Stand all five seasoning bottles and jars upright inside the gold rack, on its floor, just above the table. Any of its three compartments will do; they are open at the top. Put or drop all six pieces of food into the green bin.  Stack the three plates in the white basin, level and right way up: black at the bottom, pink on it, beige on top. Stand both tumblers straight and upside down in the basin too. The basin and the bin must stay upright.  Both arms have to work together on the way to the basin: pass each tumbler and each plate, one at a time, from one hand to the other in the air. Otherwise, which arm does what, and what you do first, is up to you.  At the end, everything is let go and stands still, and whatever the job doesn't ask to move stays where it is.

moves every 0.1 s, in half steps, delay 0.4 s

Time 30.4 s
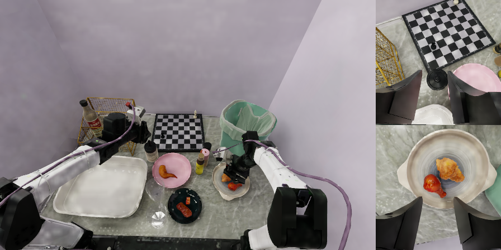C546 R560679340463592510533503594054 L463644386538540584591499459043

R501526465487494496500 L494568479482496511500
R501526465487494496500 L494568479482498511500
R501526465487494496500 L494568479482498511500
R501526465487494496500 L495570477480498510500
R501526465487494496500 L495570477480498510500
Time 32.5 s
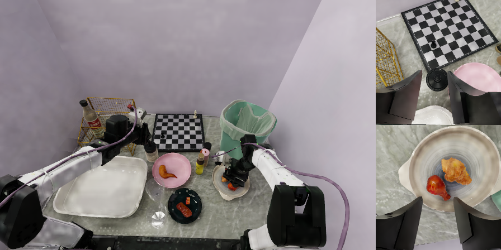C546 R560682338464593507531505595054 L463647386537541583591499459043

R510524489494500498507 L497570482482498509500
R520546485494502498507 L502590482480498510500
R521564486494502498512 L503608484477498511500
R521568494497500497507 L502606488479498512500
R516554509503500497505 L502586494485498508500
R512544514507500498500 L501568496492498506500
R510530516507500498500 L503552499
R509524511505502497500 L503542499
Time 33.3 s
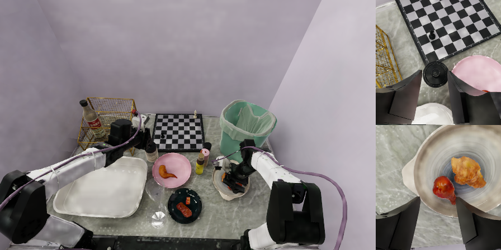C546 R562690333464593500530511595066 L464659384535550579591500459043

R508518509 L503532499
R509514505 L501526498
R507508504503502499460 L499522496495498503460
R508506502501502498460 L499524491495498503460
R508504502501502498460 L497524491495498503471
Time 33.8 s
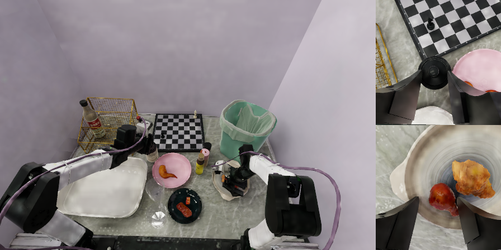C546 R562697334465594502529509595066 L464667385534552578591501460043

R506504500501502498460 L497524491495498503487
R508502501501502498460 L497524491493498502487
R508502501501502498460 L497524489493498502487
R506464496503502499490 L496476499501500498490
R505424491504502499490 L495428509510500495490
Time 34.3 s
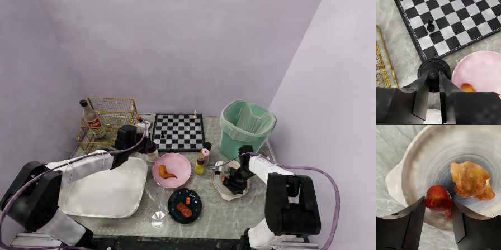C546 R562697335465594502529509595042 L465667385534551579592501460013

R503380484511506497490 L492402512513500492490
R502342482520510496490 L494376513518500489490
R504344487525512495490 L489366513520498485490
R506364481521514494490 L487364515520496483490
R506386481514516496490 L486374512516494482490
R507424485508514496490 L489400507513494485490
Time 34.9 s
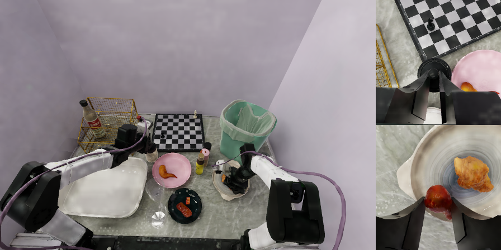C546 R562686334465594507530504595042 L464666385534553578591501460013

R505402497515514499490 L482398505510490482490
R506378506522516497490 L473388506509484480490
R508348521532516500490 L463368509509478473490
R510334533537516502490 L456352513511472468490
R512342540535514507490 L449344515511468466490
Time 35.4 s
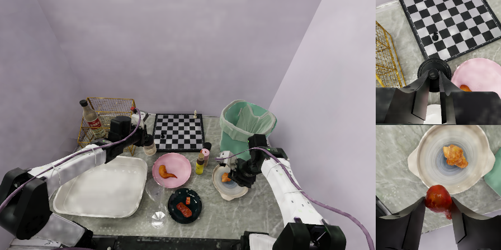C546 R563668332468593519534493594042 L462654386534549580593498462013

R513354544532512511490 L441350514509466467490
R514364561532512519490 L434356516505466472490
R510372573532508523490 L427360516502468475490
R511378588532506530490 L422366521501470484490
R512382599536504533490 L418380526499472489490
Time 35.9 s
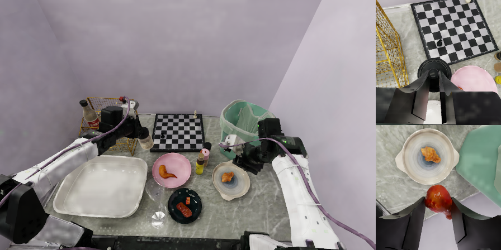C546 R565641340470587540539473588042 L455639390528547584596486475013

R510402598533502534490 L422414531497478497490
R509420595533500534490 L427442529493482502490
R507426595533500534490 L432454526492486506490
R502434572529500526490 L453462514496492505490
R506438578532500525490 L449458519501494511490
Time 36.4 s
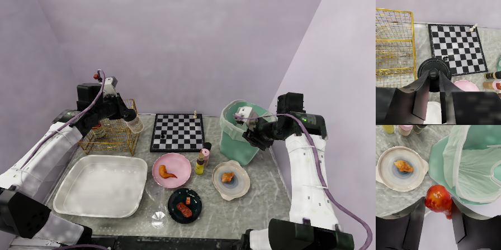C546 R570622357463575555548464580042 L440615396517543589597479492013

R509444581534500526490 L443458526504496514490
R519446597537502529490 L432452539506496519490
R515450583534502524490 L443458532508498515490
R514460578529502520490 L451478528507500517490
R511466569527500515490 L461492523507502517490
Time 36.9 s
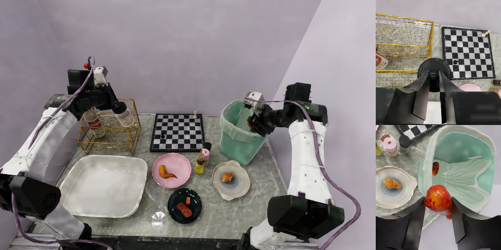C546 R571619370453564562554465577042 L430613402509550586599483500013

R512478567523500514490 L463494528509504518490
R515488562517500512490 L463490530511502516490
R514488553515500511490 L467486531513502513490
R509480537514500509490 L477474526516502509490
R509476530515500507490 L484474522515502505490
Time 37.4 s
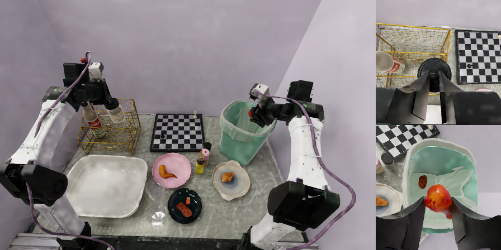C546 R574618384449552569559462572042 L421615408503552585600493501013

R506472525513500506490 L488478517515500505490
R508476526513500506490 L488482517514500502490
R508480528511500506490 L488488517512500502490
R508476528511500504490 L487488515512500502490
R508472526514500502490 L487484515514500502490
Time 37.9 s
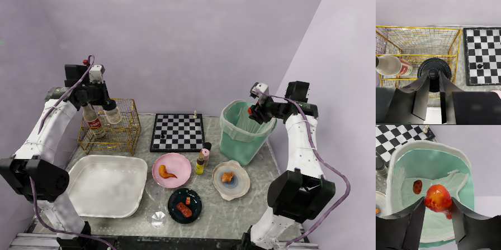C546 R576621390448549570560463571042 L417617411501553585600499500013

R507466523514500502490 L489484515514500502490
R506458519516500503490 L490476511515500501490
R505454516516500503490 L492466510515500501490
R504452514516500503490 L492462510516500501490
R503452511516498501490 L493462508515500501490
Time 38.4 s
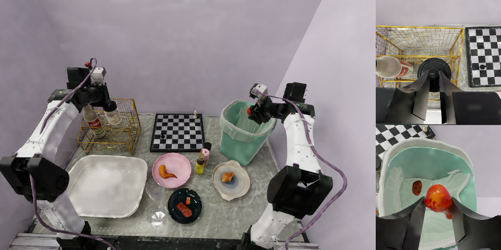C546 R577625393448550569561465571042 L417622412500554584600500499013

R503452511516498501490 L493462508515500501490
R503452511516498501490 L491464508515500501490
R503452511516500501490 L491464508515500501490
R503452511516500501490 L491464508515500501490
R503456509514500502490 L492464506515500501490
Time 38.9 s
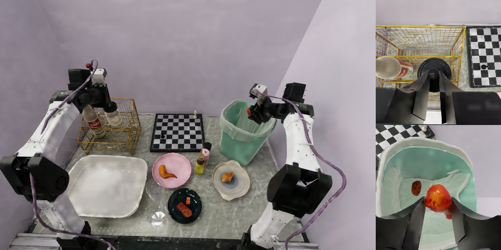C546 R577625394448550569561465571041 L417622412500553585600500499013

R504464508512500502490 L494464506513500500490
R504464506510500501490 L494466504513500500490
R503468505510500503490 L495470503511500499490
R503468505510500503490 L497470503511500499490
R503472505508500502490 L497470503511500499490
R503474505508500502490 L495470503511500499490
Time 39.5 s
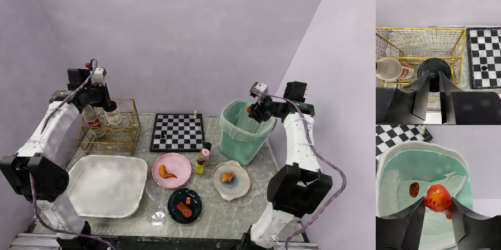C546 R577623394447548570561463570041 L416622413500552585600501499013

R503474505508500502490 L495470503511500499490
R503474503508500502490 L497470503511500499490
R503474503508500502490 L497470501511500499490
R503474503508500502490 L497470501511500499490
R503474503508500502490 L497470501511500499490
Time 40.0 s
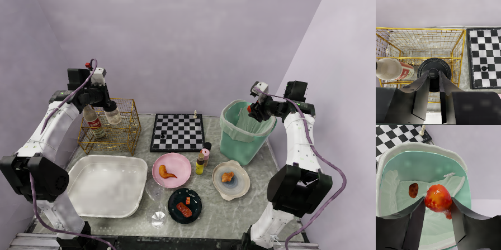C546 R577623395447547571560463570041 L416621413500552585600501499013

R503474503508500502490 L497472501511500499490
R503478505506500500490 L497472501511500499490
R501482504 L497472501509500499490
R499490504 L496472499509500499490
L497472497509500499490
L497472497509500499490
L499472497509500499490
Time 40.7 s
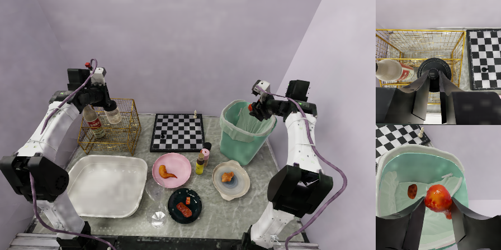C546 R577620395447545572561461569041 L416621414500551586600501500013

L499474497509500499490
L499474497507500498490
L499474497506500500490
L499474497506500500490
L499474497507500498490
L497490501507500498490
L496506507509500499490
L496522507509500499490
L496524505509500499490
L497524503513500500490
L498524499515500501490
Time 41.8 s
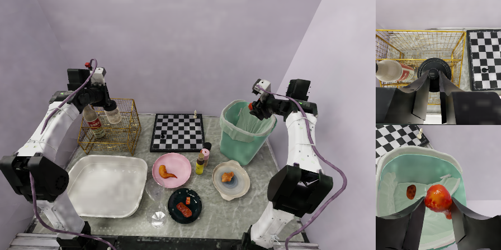C546 R578619395447545572561461569041 L416623414500551586600501500013

L498502499517500499490
L498500499517500499490
L498504499519500500490
L496494499517500499490
L497502501517500499490
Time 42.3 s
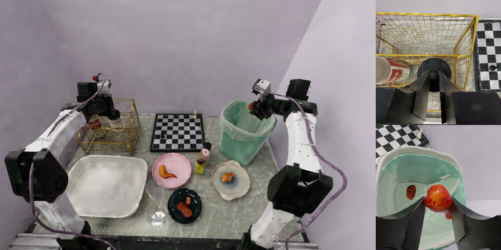C546 R578619395447545572561461569041 L416641415500555584600501500013

L497506503517500499490
L497514503515500499490
L497512501513500500490
L496490507515500499490
L498484508515500501490
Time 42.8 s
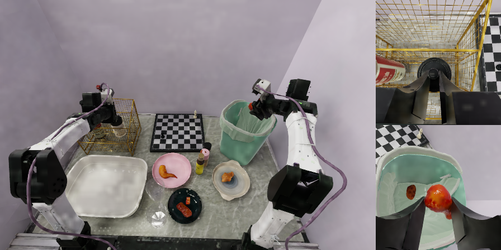C546 R578619395447545572561461569041 L416650415500553585600500500013

L498480508513500500490
L498478508513500500490
L497488501506500500490
L497500497502500501490
R500500500500502500530 L497500495500500500531
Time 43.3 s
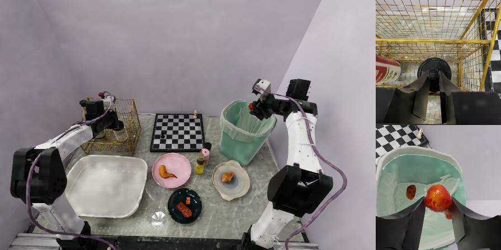C546 R578619395447545572561461569041 L416657414500552586600500500013

R500500500500502500530 L497500495500500500531
R502502501500502500529 L498500493500500500528
R503504499 L497506489
R503504497 L497512484494500500500
R501506496 L497514484492500499500
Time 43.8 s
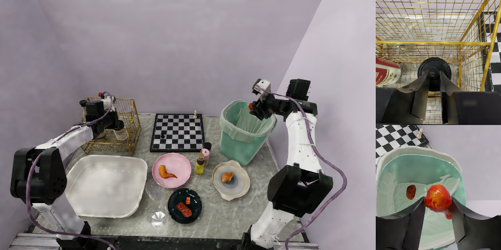C546 R578619396447544572561460569067 L416655416500549587600500500042

R501506496 L497516482492500499500
R473508485496502501500 L496510467484500499500
R446508472494506500500 L497502453477500499500
R432508465492506499500 L497498444473500499500
R416502455490514499500 L497476444477500499500
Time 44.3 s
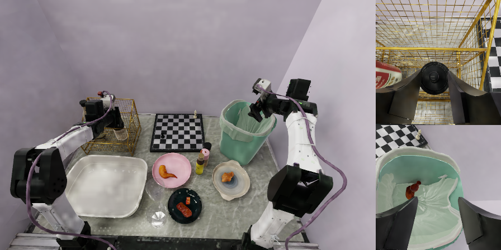C546 R578619396447544573561460568070 L416654416500547588600500500043

R419490457492522498500 L498454449484500499500
R422498455488528498500 L497446451487500500500
R448506466490526499500 L498460455487500500500
R456522469487530500494 L497462457487500500500
R457538469485532501494 L497464457485500499500
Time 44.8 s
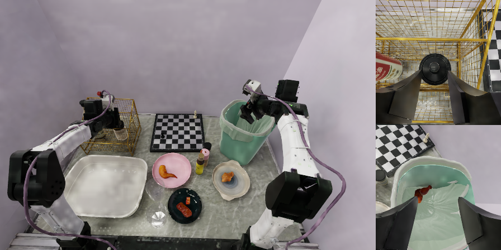C546 R565619392449547572562462569070 L415652412500553585600500500043

R444546465481534500500 L498458455485500499500
R453532470487528500500 L497464457487500500500
R459530470489530501500 L498468461488500498500
R464538469489532501500 L499476466487500500500
R454546466485534499500 L499482470485500499500
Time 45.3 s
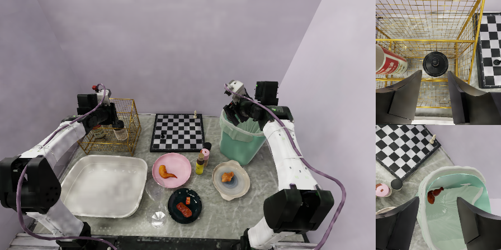C546 R550621387457552573569467564065 L415643409500553585600500500043

R461538470489526501500 L499490472485500499500
R464540474489528501500 L498500474485500499500
R466550474485532499500 L498510474485500499500
R455558470483532501500 L499514477485500499500
R462552475485526499500 L499512479488500498500
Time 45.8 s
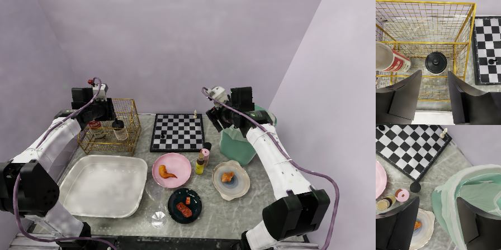C546 R535627382464558573575472559065 L415635407500552585600500500043

R466568476482526498494 L499510479490500499500
R470580477478528497494 L498510480490500499500
R456590473473530498500 L498510480490500499500
R464580474474524496500 L498510480490500499500
R467580472474524496500 L498510480490500499500
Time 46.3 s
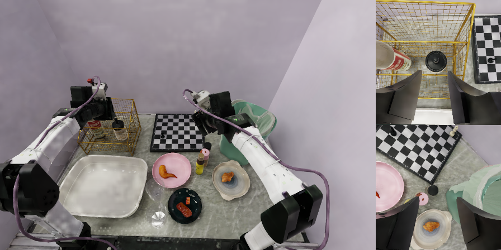C546 R524630378470560574582477552064 L415635406500553585600500500043

R471570474476526496500 L498510480490500499500
R457562471477526499500 L500508481490500499500
R462546475482520498500 L499506483492500499500
R464548474479520499500 L501500490
R466552474477522499500 L500494494
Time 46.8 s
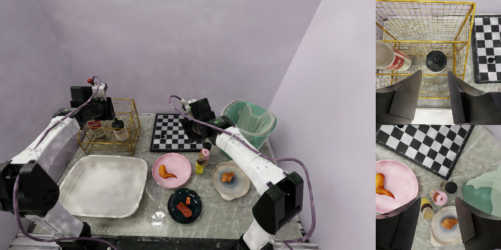C546 R515643375477570568588484545060 L415636406500554584600500500043

R457558471475522498500 L501492496
R465552472478518497500 L501490496
R466558468477518494500 L501490496
R468556470476520496500 L501490496
R457560471473520498500 L501490498
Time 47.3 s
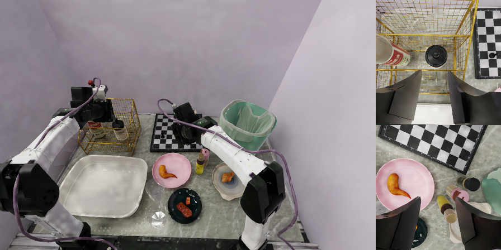C546 R502651372479577561592493539060 L415638404500557582600500500043

R468554470477516494500 L501490498
R469560467475514494500 L501490498
R466560462472514495500 L501492498
R454564462469514498500 L501494498
R464556463472512497500 L501494498
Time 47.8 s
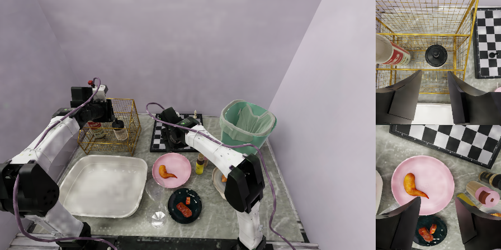C546 R491662369482584552595501532060 L415637404500558582600500500043

R469560460474508496500 L501496498
R477556461477508494500
R476548465481506494500
R476546469485504495500
R485542470485504493500
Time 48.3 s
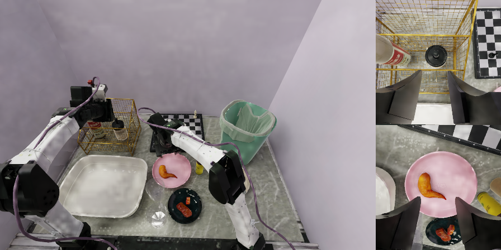C546 R481672365483590541597506525060 L415637404500557582600500500043

R496530473488502492500
R502526480492502493500
R510524482494502492500
R513528481494500492500
R512532483494500492500
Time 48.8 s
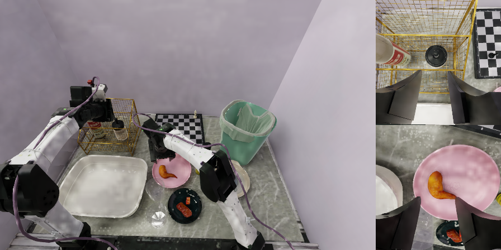C546 R475679363483592535597509522060 L415636404500557582600500500043

R513538481495500490500
R513540481495500490500
R514538482495498490500
R514534482495498490500
R516526482495498490500
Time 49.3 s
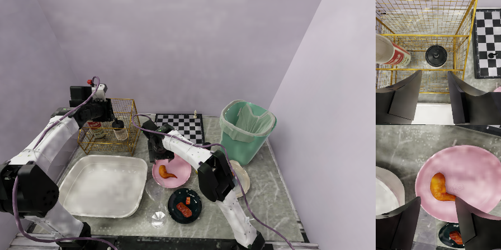C546 R474680363483592535597510521060 L415636404500557582600500500043

R516522482495498490500
R517522480493498489500
R517524480493498489500
R519522481493498489500
R519522481493498489500
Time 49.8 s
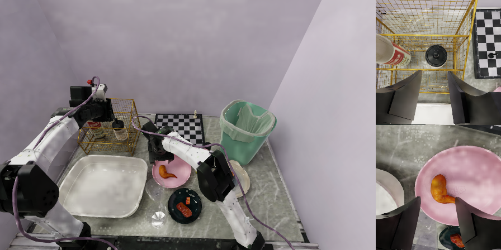C546 R473682363482592535597511521060 L415636404500557582600500500043

R519522481496498488500
R519522481496498488500
R519522481496498488500
R519522481494500487500
R519524481494500487500
R518520483496500488500
R520520483495500490500
R520520485495500490500
R520518485495500490500
R516512489497500491500
R516512489497500491500
R516512489497500491500
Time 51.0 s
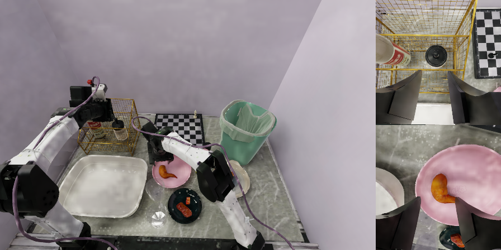C546 R473684362483592534597510521060 L415636404500557582600500500043

R516512489497500491500
R516512489497500491500
R516512489497500491500
R514510490499500491500
R513506494498500493500
R509502499
R506500502
R504500501
R503498503
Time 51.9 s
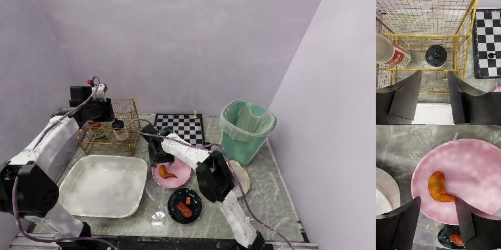C546 R475685360486593533597508522060 L415636404500557582600500500043

R503498503
R503528499499484496500
R501558496498468493500
R501556496497470495500
R493550502500474500500
R482538511503480505500
R480534510504486508500
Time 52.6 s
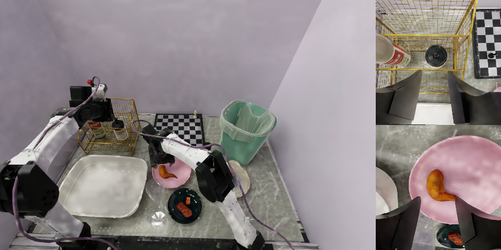C546 R476688359487594531597505524060 L415636404500557582600500500043

R482530509502490507500
R487528506501492504500
R490524505501492504500
R492518506501494503460
R492512506501494504460
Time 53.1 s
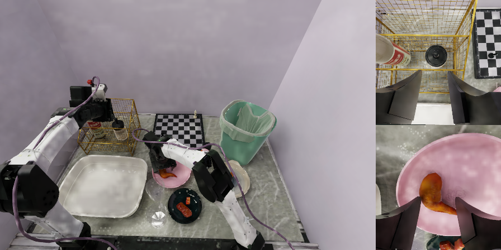C546 R477696358486595529594504533060 L415636404500557582600500500043

R496512505499496502460
R499512504500496500463
R499512504500496500463
R499510504500496500463
R498482506501496503490 L512500496
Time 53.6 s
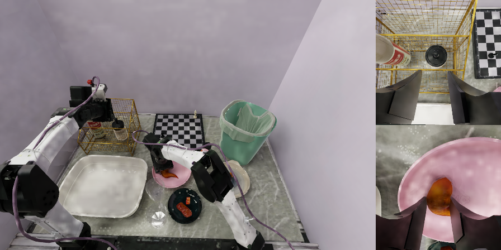C546 R476697358484594529594505534038 L415636404500557582600500500043

R497452510503496503490 L526498492
R496422511504496506490 L537496489
R494414513506496506490 L533496488
R501394517508496509490 L537496485
R516384516506496508490 L535498484
R529368514506498506490 L540500481
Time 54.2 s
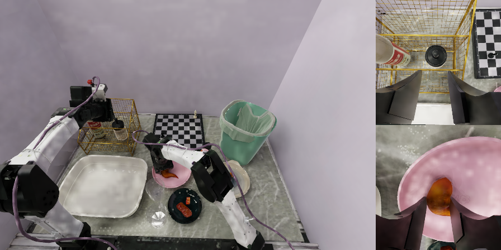C546 R476696358485595528594504534038 L417636404501557582600500499043

R525372514508498509490 L535502484
R537368514514500509490 L537502483498496499500
R551374512516502508490 L538500481
R562378510520504504490 L545500479
R558396510518504504490 L542500480
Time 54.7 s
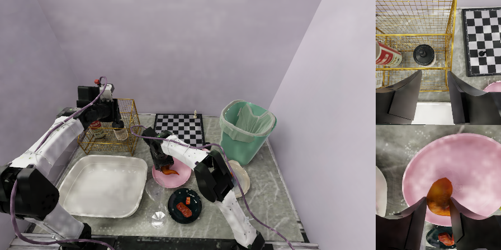C546 R478685359486595528594504534038 L426635402503557582600500496043

R561402514524506504490 L542500480499500502505
R557406519529506507490 L543502478499504504505
R560400524535508509490 L548502476499506504500
R541404530534506513490 L540504480499506504500
R541396537537506514490 L542506480499508504500
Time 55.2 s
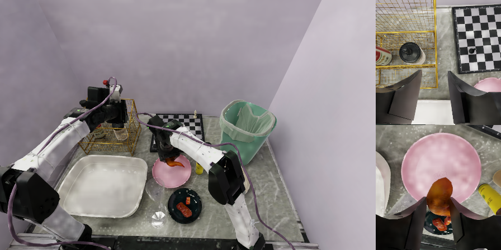C546 R485669360484592536595504532038 L435634399505557582600499494044

R546400532536506512490 L543508478499508504500
R558402528535508509490 L552508475501512504500
R551410525533508509490 L545506477501512504500
R554404528534508511490 L547504478501514504500
R558404528535506509490 L549502480503514503500
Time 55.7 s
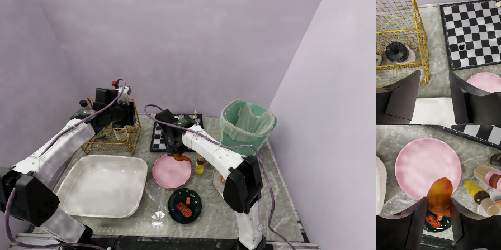C546 R494658361484587547596503528038 L444634396510557582599500487048

R567402526535506509490 L561504476503518505500
R555414526531506508490 L551504479503516503500
R555412524531504508490 L555502480505516504505
R557412525532504506490 L555504480506516502505
R570412525532504506490 L566502478506520502500
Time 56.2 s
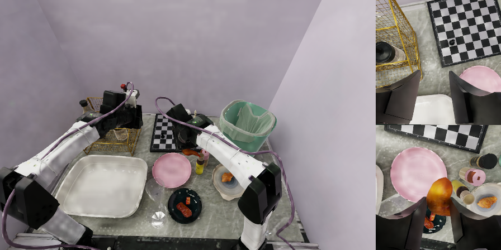C546 R504647363484580558597502523038 L455635391517558580597501478048

R560420524530504506490 L556500483506518502500
R560416524531502508490 L558498483506518500500
R560416524532500506490 L560502484506518500500
R570414525532500506490 L573506478505522497500
R554424522527498507490 L561506482504520499500
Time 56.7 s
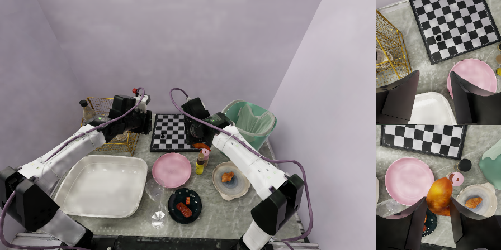C546 R516636366486572568598502519038 L466637386526558577594503467053

R552424521527496509490 L563510481504520499500
R552426521525492508490 L565512481504520499500
R564422523527492507490 L577518477505524497500
R552428521525492506490 L567518482503520499500
R552426521527490507490 L569522483503522499500
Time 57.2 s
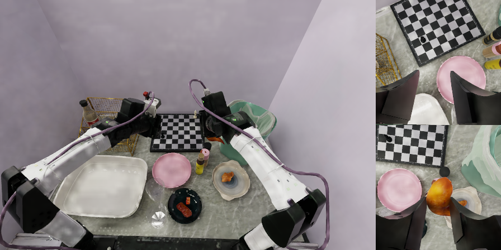C546 R529627369488565575599501514038 L477637381535557574590502456053

R551426523527486507490 L573524484503522499500
R565422528527486507490 L585530479503524497500
R551428525528488505490 L573532484503520499500
R548424526528486503490 L576536481503520499500
R549420531532482504490 L577534483503520499500
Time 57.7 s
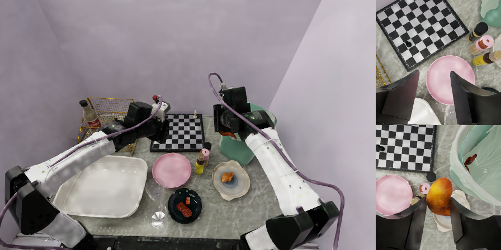C546 R541622372487561578599503514038 L487636376545555571584501446053

R562416537534482505490 L590536477503524499500
R552416534532486504490 L573536482503520499500
R545424542533482502490 L576534481503518499500
R542434552531480502490 L576530481503516497500
R555448562531480502490 L588532476503516497500
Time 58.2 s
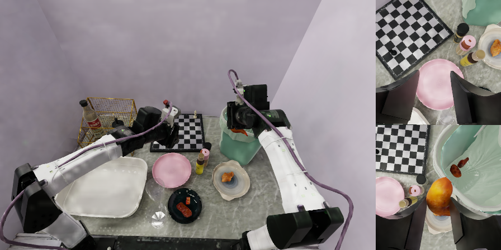C546 R556620375487559580599505513038 L501638370555553565576501436053

R550452554527484501490 L575532483503514499500
R538454559530482499490 L573530484503508499500
R524450561530480499490 L566522490
R522448566532480498490 L568516493504500495500
R526450563530484497490 L564512496504498495500
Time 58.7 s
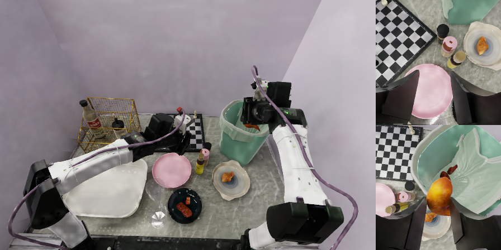C546 R569619381484555582599508514038 L514644363562553558568500427053

R522450554528486497490 L555508499504496495500
R512442540528486497490 L540502507504494495500
R506436538528488497490 L529506514504492495500
R505436537527488496490 L524510516504492495500
R504438539527488496490 L522516518504494495500
